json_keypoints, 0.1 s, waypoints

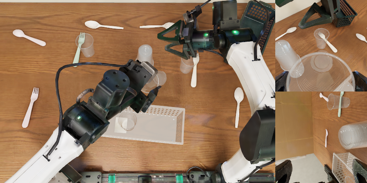R 408 -55 263, 16 91 -39, 0 -39 -92, 72. L 276 0 276, 61 -62 -49, -70 -71 2, 72. Camera 25 35 904, 33 -1 -94, 0 -100 1
{"right": {"points": [388.8, -163.9, 309.2, 408.0, -36.9, 305.1, 408.3, -73.0, 220.5]}, "left": {"points": [203.2, 74.7, 335.3, 243.9, -32.7, 277.4, 309.0, 32.8, 275.5]}}

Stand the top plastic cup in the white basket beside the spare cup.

{"right": {"points": [383.6, -160.0, 296.5, 389.4, -32.4, 283.3, 424.3, -74.2, 209.9]}, "left": {"points": [189.8, 42.6, 335.0, 222.2, -52.2, 254.6, 285.3, 14.2, 253.9]}}
